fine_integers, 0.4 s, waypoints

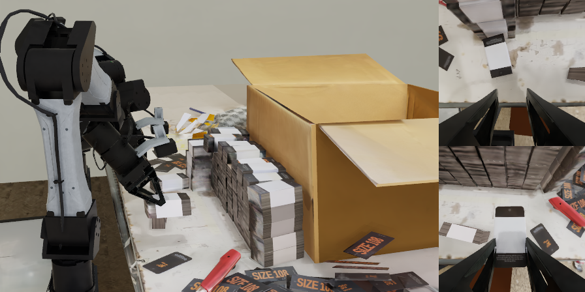R 168 -89 100, 62 -2 -78, 4 -100 6, 46. L 167 203 84, 39 4 -92, 0 -100 -5, 46. Camera 34 -1218 508, 22 94 -26, 97 -23 0
16778,-8858,9951,29249,857,10200,4582,16737,20258,8437,-30331,215,-6197,4607

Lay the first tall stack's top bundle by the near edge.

16005,-9177,4629,29509,-5,10462,2803,20864,23022,7987,-30055,-2703,-6624,7134
